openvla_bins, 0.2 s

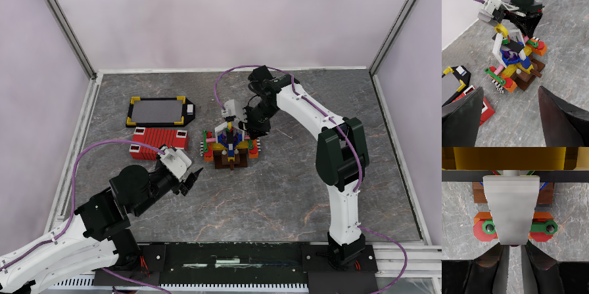R 100 -38 1007, -46 48 75, -7 -86 51, 11. L -76 35 782, 66 -56 50, 70 71 -13, 59. Camera 956, -3 -50 -86

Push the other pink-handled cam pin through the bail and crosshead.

130 128 128 127 130 129 0 128 128 128 128 128 128 180
